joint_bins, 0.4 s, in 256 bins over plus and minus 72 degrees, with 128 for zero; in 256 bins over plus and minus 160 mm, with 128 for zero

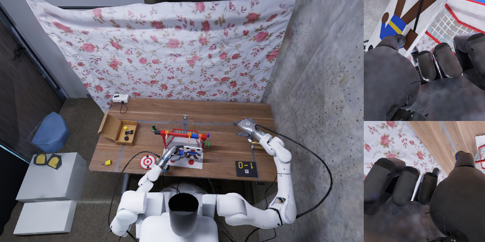R joints -71 -60 33 -107 -26 39 31, 516 -346 320, 39 13 -91, -87 -28 -41, 42, tips -43 -135 237, -42 -187 237, -13 -139 139, 5 -144 129, 24 -149 124. L joints 76 24 17 -107 17 -20 -2, 418 -20 160, 5 -96 -28, 100 7 -6, 5, tips -49 160 219, -50 173 220, -25 148 130, -6 152 122, 13 163 111. Camera -184 -19 1426, 56 3 -82, 3 -100 -1

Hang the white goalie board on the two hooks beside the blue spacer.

128 128 128 128 127 128 128 122 128 128 128 128 128 128 128 128 128 128 128 128 128 128 128 124 127 129 131 127 129 127 0 128 128 128 128 128 128 128 128 128 128 128 128 128 128 128
